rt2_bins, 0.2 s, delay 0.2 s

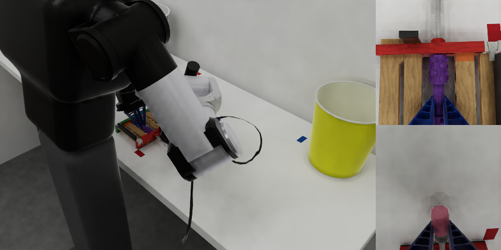R 220 -65 27, 1 28 -96, -100 6 1, 18. L 224 90 25, -1 -50 -87, -100 2 0, 13. Camera -364 -746 822, 54 56 -62, 72 -70 -1

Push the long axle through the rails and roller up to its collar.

0 128 132 128 128 128 128 248 128 128 128 128 128 128 255
